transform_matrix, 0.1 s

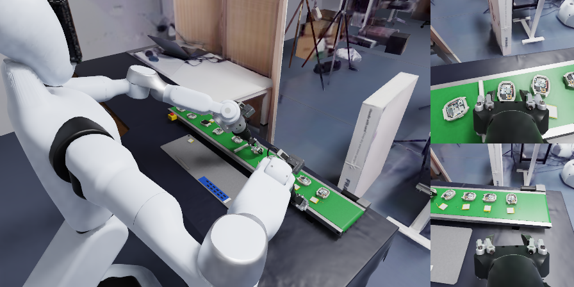R 536 -378 127, 61 5 -79, 8 -100 0, 66. L 722 -40 67, 57 -11 -82, -19 -98 0, 59. Camera -115 -723 854, 53 62 -58, 76 -65 1
right matrix: 0.786 0.082 0.612 0.536 0.063 -0.997 0.052 -0.378 0.615 -0.002 -0.789 0.127; gripper: 0.066
left matrix: 0.802 -0.193 0.565 0.722 -0.160 -0.981 -0.108 -0.040 0.575 -0.004 -0.818 0.067; gripper: 0.059

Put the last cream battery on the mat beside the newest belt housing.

right matrix: 0.786 0.083 0.612 0.536 0.064 -0.997 0.054 -0.377 0.614 -0.003 -0.789 0.127
left matrix: 0.802 -0.192 0.566 0.721 -0.160 -0.981 -0.107 -0.039 0.576 -0.004 -0.817 0.076
